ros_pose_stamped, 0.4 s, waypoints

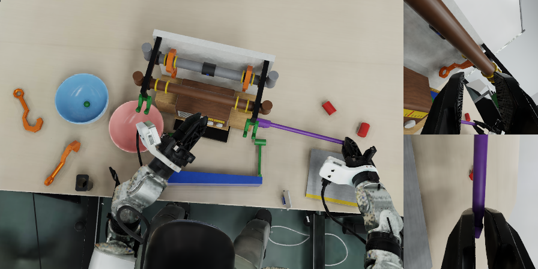R 337 -321 57, 85 19 -49, 51 -7 86, 9. L 293 29 239, 85 -50 16, -42 -47 77, 28. Camera 77 -5 940, 26 3 -97, 13 -99 0
right_pose: {position: {x: 0.3368, y: -0.3211, z: 0.0566}, orientation: {x: 0.599, y: 0.621, z: 0.421, w: 0.279}}
right_gripper: {position: 0.0092}
left_pose: {position: {x: 0.2932, y: 0.0289, z: 0.2391}, orientation: {x: 0.638, y: 0.119, z: 0.574, w: 0.500}}
left_gripper: {position: 0.0279}

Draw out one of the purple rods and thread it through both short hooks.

right_pose: {position: {x: 0.3194, y: -0.3417, z: 0.0681}, orientation: {x: 0.632, y: 0.613, z: 0.415, w: 0.227}}
right_gripper: {position: 0.0000}
left_pose: {position: {x: 0.2791, y: 0.0655, z: 0.2136}, orientation: {x: 0.573, y: 0.140, z: 0.579, w: 0.564}}
left_gripper: {position: 0.0284}
